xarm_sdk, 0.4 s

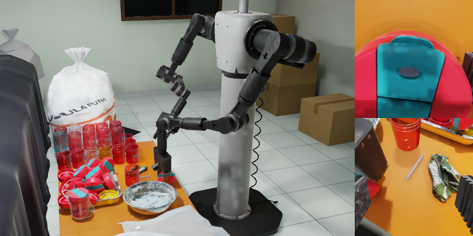R 396 -108 192, 66 32 -68, 43 -90 -1, 62. L 428 35 40, 0 0 -100, 5 -100 0, 79. Camera 954 1676 987, -33 -88 -34, -94 35 0
right.set_servo_cartesian([396.0, -108.5, 192.3, -179.3, -47.2, 24.7])
right.set_gripper_position(656)
left.set_servo_cartesian([427.6, 35.3, 40.0, -179.9, 0.3, 3.1])
left.set_gripper_position(843)

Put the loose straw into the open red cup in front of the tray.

right.set_servo_cartesian([406.0, -98.5, 174.6, -178.8, -45.0, 19.8])
right.set_gripper_position(553)
left.set_servo_cartesian([419.0, 62.6, 125.0, -180.1, 0.3, 8.1])
left.set_gripper_position(679)
